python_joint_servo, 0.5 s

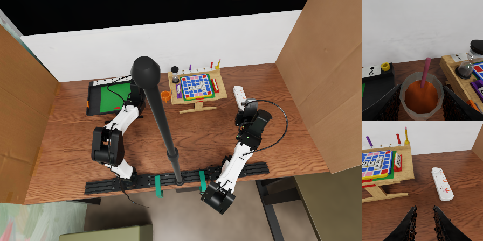R joints -40 37 37 -28 -31 -15, 245 -341 250, 91 -11 -41, -11 -99 1, 19. L joints -17 93 64 9 -2 -2, 486 115 250, 91 -22 -35, -23 -97 0, 43. Camera -194 -10 1011, 48 -3 -88, -10 -99 -2
right.servo_j([-0.706, 0.640, 0.638, -0.487, -0.540, -0.256])
right.gripper.move(0.019)
left.servo_j([-0.289, 1.615, 1.119, 0.151, -0.040, -0.032])
left.gripper.move(0.043)

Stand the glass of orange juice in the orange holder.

left.servo_j([-0.479, 1.623, 1.094, 0.180, -0.080, -0.048])
left.gripper.move(0.029)
